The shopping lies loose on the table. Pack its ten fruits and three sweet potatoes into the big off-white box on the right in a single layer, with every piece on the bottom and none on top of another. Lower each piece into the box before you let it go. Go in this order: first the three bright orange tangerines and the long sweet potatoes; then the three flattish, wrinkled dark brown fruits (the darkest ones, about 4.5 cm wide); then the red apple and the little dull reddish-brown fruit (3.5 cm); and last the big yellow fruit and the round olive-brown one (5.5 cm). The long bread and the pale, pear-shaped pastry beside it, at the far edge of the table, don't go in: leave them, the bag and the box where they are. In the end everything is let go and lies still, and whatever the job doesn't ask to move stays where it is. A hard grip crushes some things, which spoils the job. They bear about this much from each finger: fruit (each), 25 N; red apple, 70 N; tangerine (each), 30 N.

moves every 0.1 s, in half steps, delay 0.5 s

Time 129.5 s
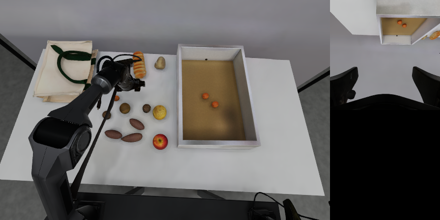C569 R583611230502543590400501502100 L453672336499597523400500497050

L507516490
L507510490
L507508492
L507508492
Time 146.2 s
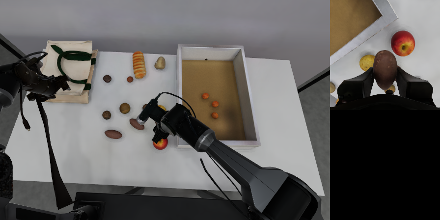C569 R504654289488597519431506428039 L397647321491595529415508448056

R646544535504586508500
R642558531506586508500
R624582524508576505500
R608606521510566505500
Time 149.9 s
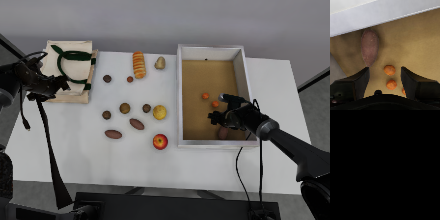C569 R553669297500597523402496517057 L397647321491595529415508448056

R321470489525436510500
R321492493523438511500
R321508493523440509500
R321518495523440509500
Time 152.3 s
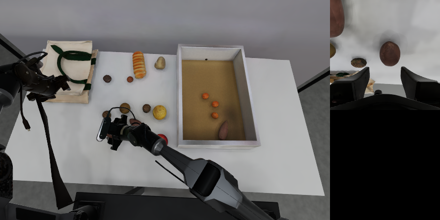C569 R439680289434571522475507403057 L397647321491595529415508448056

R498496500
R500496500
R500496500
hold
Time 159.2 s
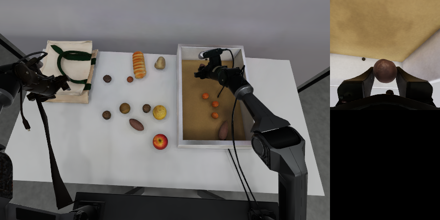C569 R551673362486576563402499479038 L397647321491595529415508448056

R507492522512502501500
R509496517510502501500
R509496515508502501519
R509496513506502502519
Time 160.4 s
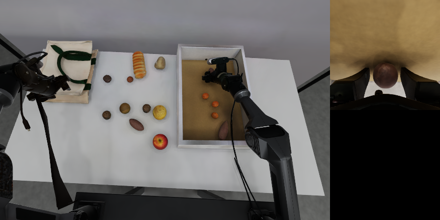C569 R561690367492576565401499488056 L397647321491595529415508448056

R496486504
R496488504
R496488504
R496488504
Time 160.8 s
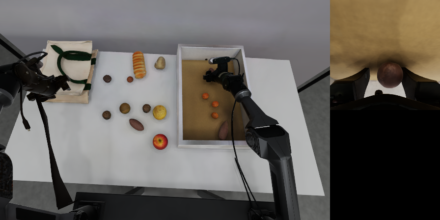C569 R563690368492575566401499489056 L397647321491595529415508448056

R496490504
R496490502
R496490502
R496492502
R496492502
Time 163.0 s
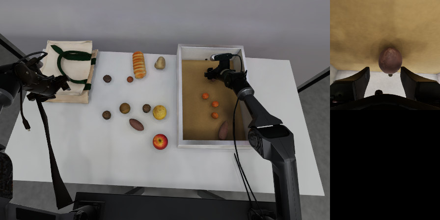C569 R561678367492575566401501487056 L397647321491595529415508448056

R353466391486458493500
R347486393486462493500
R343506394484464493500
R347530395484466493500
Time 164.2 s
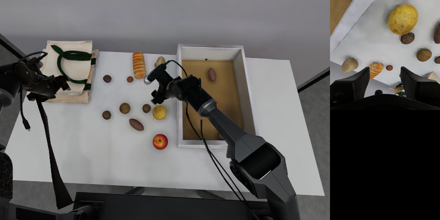C569 R487660322463586536431501428056 L397647321491595529415508448056

R482552469494496494500
R499530492
R504520502
R504516502
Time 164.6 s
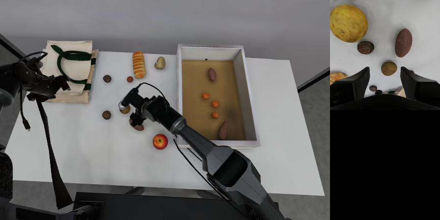C569 R467673303463589525443499418056 L397647321491595529415508448056

R504514502
R504514502
R504514502
R504512502
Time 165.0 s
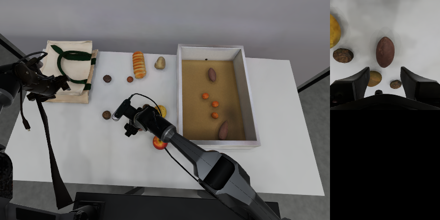C569 R464678299464591522445499417056 L397647321491595529415508448056

R502508502
hold
hold
R500496502
hold
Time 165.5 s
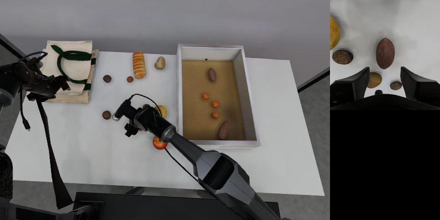C569 R465680299465591522445499417056 L397647321491595529415508448056

hold
hold
R502518502500506500500
R500538500502512498500
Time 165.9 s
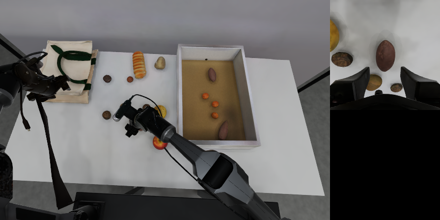C569 R465680299465591522444499417056 L397647321491595529415508448056

R500552500502510498500
R500564494500506498500
R497556490
R495542488
R495530486
R495520488
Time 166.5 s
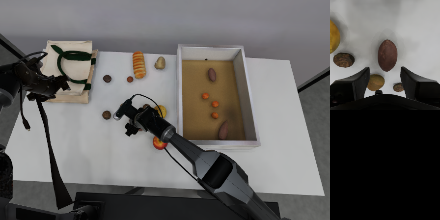C569 R465683301466591525440500420056 L397647321491595529415508448056

R495512488
R495508488
R495508488498498500477
R495506488500498500477
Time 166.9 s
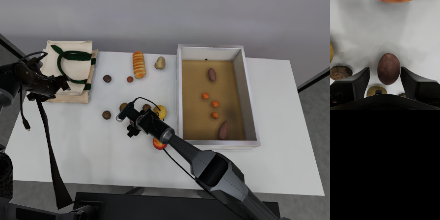C569 R466690301467591525439500421056 L397647321491595529415508448056

R495504490500498500488
R497504492500500500495
R498504496498500498495
R498504496498500498495
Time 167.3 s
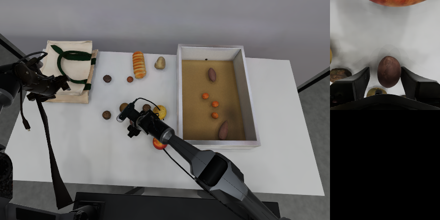C569 R466690300467591525439500421045 L397647321491595529415508448056

R500502496498500498505
R500502496
R500502496
R500502496
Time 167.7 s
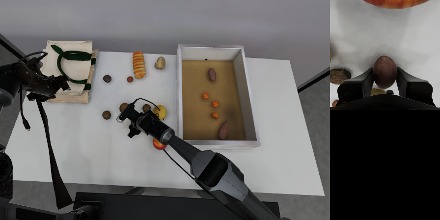C569 R466690300467591526439500421038 L397647321491595529415508448056

hold
hold
R500486498
R498472498
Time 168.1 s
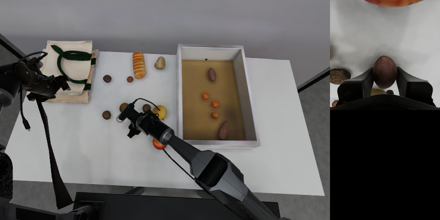C569 R465690300467591525439500421038 L397647321491595529415508448056

R519420517502500502500
R541368540
R570340568508502507500
R598334590511504509500
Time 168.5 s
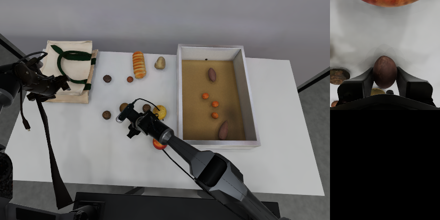C569 R465690300467591525439500421038 L397647321491595529415508448056

R620354597511504511500
R632378590509504509500
R640396585511500511500
R644406583515498513500
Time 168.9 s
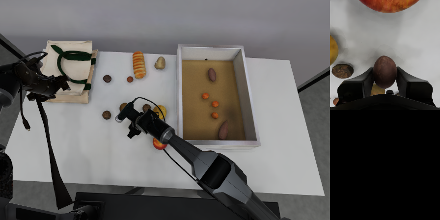C569 R469678301469592523440500420038 L397647321491595529415508448056

R650422585521498515500
R654434590527500516500
R658458592531506512500
R662478590531510508500
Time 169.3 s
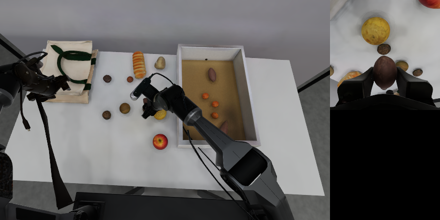C569 R489659315465590527438500421038 L397647321491595529415508448056

R625530570516510503500
R585574551502508498500
R544622531490506495500
R517658515483504491500
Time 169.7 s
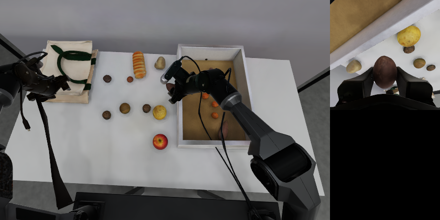C569 R514652328459585534439502421038 L397647321491595529415508448056

R509642509488502493500
R507614510492502495500
R505560514
R505522520
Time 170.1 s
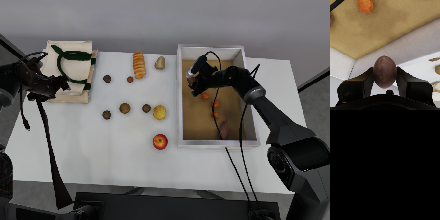C569 R530664335461585536436503424038 L397647321491595529415508448056

R505498522508502499500
R505496520508502499500
R505496518508502501519
R505496516506502500519
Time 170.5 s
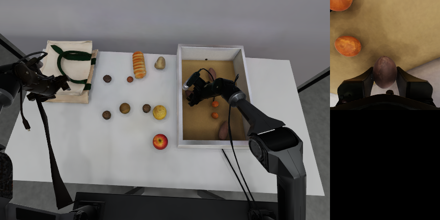C569 R531689332465590525435496424038 L397647321491595529415508448056

R507496514506502500510
R505492514506502502500
R507492514506502500500
R507492514
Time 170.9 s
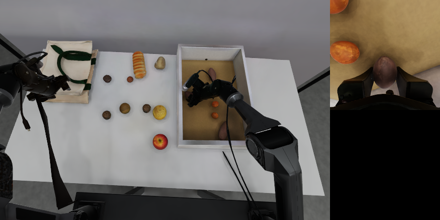C569 R531690334465590526435497424046 L397647321491595529415508448056

R505492510
R504494506
R502496504
R502496502
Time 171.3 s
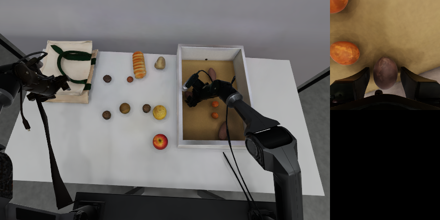C569 R531690334465590527435498424056 L397647321491595529415508448056

hold
hold
R500484500
R500470502502500502500
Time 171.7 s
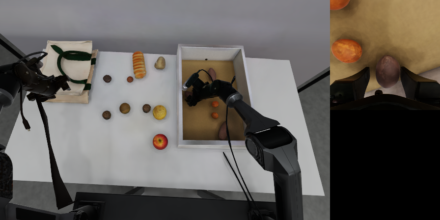C569 R531690335466589529435499424056 L397647321491595529415508448056

R502412504508498503500
R502358504512498505500
R500324500520492507500
R500316496527488508500
R463364484518482505505
R424412473510478503505
R375478462496482498500
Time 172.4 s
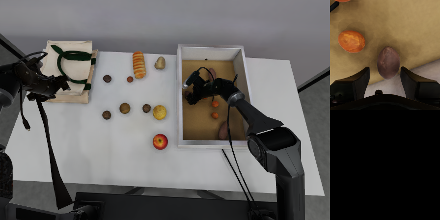C569 R530679336464588532436502424056 L397647321491595529415508448056

R337518452488484493500
R331552451486490493500
R343580450485494491500
R356598449490496493500
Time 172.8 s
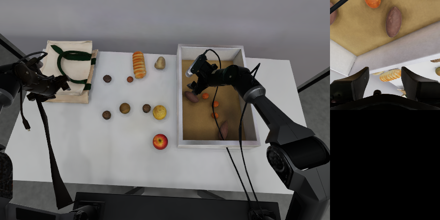C569 R526654337459581541441511420060 L397647321491595529415508448056

R364602448492498495500
R391600453496498494500
R411596458
R452570475
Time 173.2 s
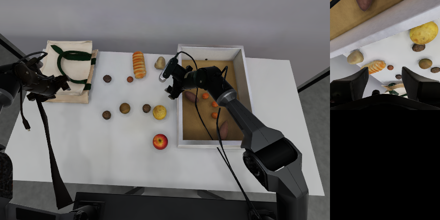C569 R498658330458584534449509414060 L397647321491595529415508448056

R482546495
R499518508
R503504510
R503502508
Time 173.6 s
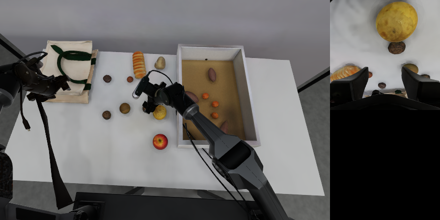C569 R478675320460587530452508412060 L397647321491595529415508448056

R504504506
R504504506
R504504506
R504502506
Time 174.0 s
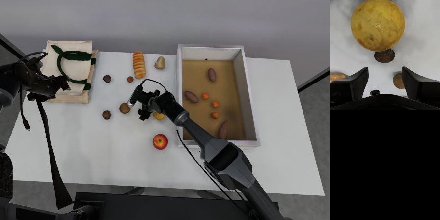C569 R475680319460587530452509413060 L397647321491595529415508448056

R504502506
R502500504
hold
hold
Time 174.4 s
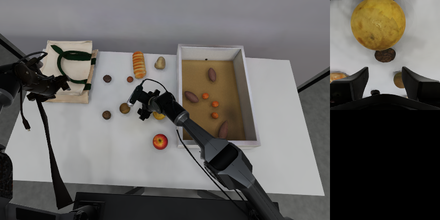C569 R475681319460587530452508413060 L397647321491595529415508448056

hold
hold
hold
hold
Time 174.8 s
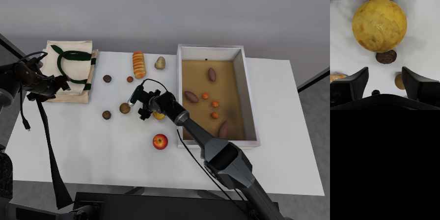C569 R475681319461587530451508413060 L397647321491595529415508448056

R500516500
R500532502
R500544500
R502550498
R502542498
R502532496
R502522494
R502514494
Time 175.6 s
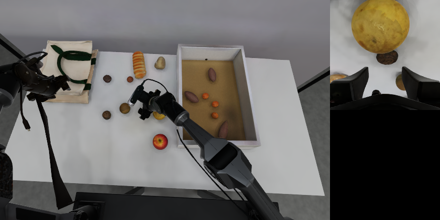C569 R475684320461586531451509414060 L397647321491595529415508448056

R500510494
R500510494
R500506494
R500504494
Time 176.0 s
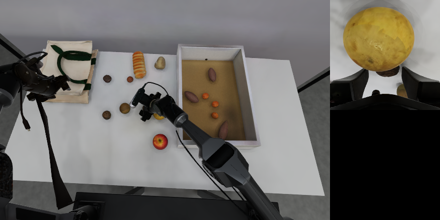C569 R476689321461586532450509414060 L397647321491595529415508448056

R500502494498498500474
R500500496498498500474
R500500496498500500487
hold
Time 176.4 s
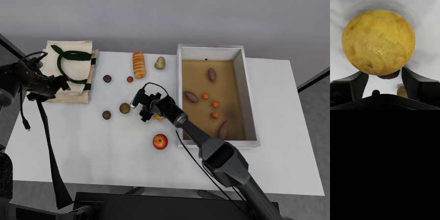C569 R476690320461586532451510414060 L397647321491595529415508448056

hold
hold
R500482498498500500495 L507500510
R500464498498500500507 L513500519500498502500
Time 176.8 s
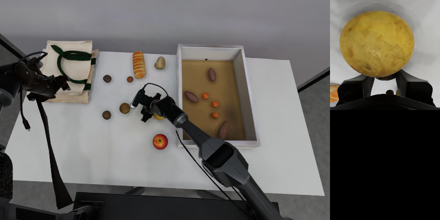C569 R476690320461586531451509413038 L397647321491595529415508448056

R531414518498518502500 L540500568503492508500
R563366542500536504500 L567504610507488514500
R600346564503554508500 L583514633515484519500
R627354576502562506500 L587522637523482521500
R647382575502566506500 L582546631525480520500
R657406570500566506500 L578566627525480522500
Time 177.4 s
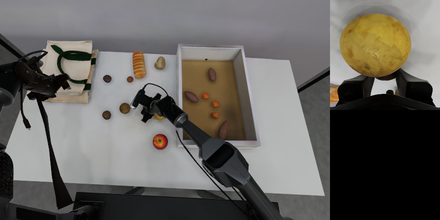C569 R477688319462588529450507414038 L399646325490595530415508447056

R665440570500564506500 L565602604521482521500
R669464573500564506500 L551630583515484517500
R669508573498566506500 L529630550509488511500
R665542574498568504500 L514618527504494508500
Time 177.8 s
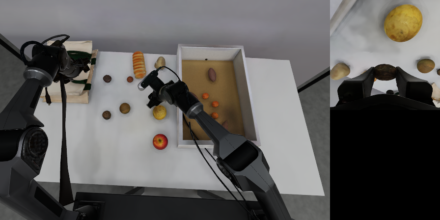C569 R494664330470586541425505434038 L413650347476590538420504441056

R644588565498562504500 L505576514
R624628556498556502500 L503540512
R580638537498538502500 L505512512
R545634521500522500500 L505504510
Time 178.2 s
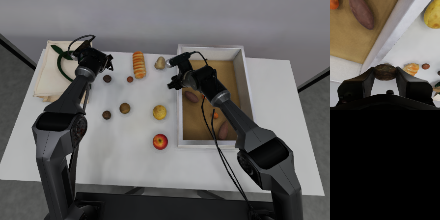C569 R521657341484586548406501466038 L423670361464583541425500434056

R515588511502508500500 L504504506
R501550508 L506506506
R497520508 L504506506
R497508510506498498500 L506506504
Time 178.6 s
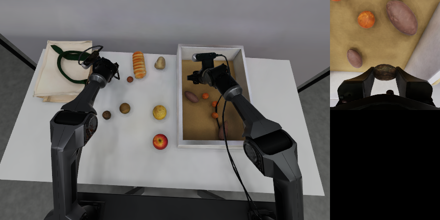C569 R544676349499588548400499500038 L422680361462583542426500433056

R499506508506498498519 L506502504
R498504506504498498519 L504500504
R496502506504498498510
R498502504
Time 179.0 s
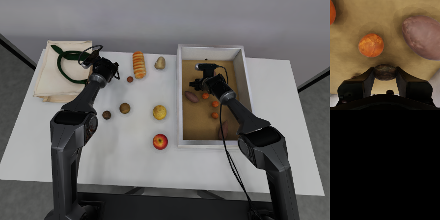C569 R546688349501588547400499504038 L422680362462582542426500433056

R496502504
R496502504
R496502502
hold
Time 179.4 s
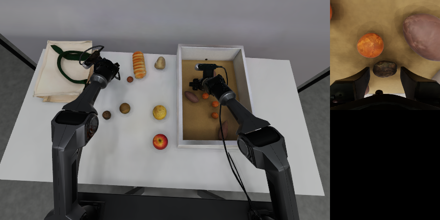C569 R546688350501588548400499504056 L423680362462582542425500433056

hold
hold
hold
hold
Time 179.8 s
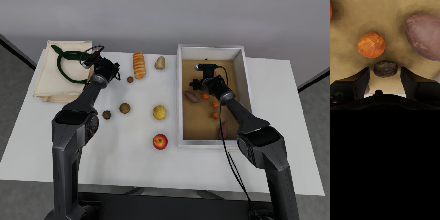C569 R546689350502587549400500504056 L423680362462582543425500433056

R496484500 L500516500
R496468500 L500532502
R536426496508500501500 L500544502
R578382491514502503500 L500548500
R615366483518502503514 L498538498
R643372479518506503514 L498526500
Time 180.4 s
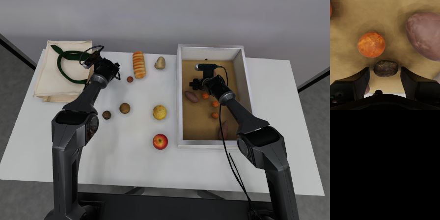C569 R546689350502587549400500503056 L423680362462582543425500433056

R653388472506506500521 L498514500
R650396466494506498515 L496508500
R642400463486502499507 L498504500
R635404455478500501500
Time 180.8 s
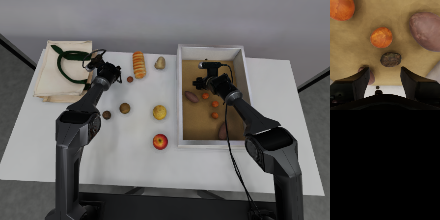C569 R554676348501585553400500503063 L423688362462582543425500434056

R596428466482500501500
R558448474488500503500 L496500498
R523472485494498502500 L498500498498500498474
R503484492 L498498498500500498474
